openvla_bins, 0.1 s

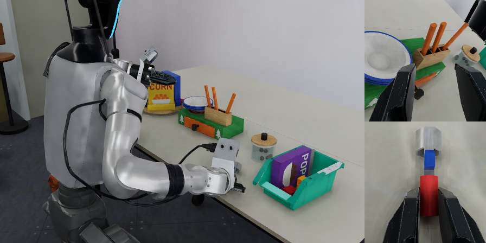R 116 140 963, 33 13 93, 92 16 -35, 13. L -30 -123 1201, 97 22 4, 6 -8 -99, 33. Camera 526, 0 -92 -40

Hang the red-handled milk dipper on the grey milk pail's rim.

128 117 124 128 128 129 0 128 128 128 128 128 128 102
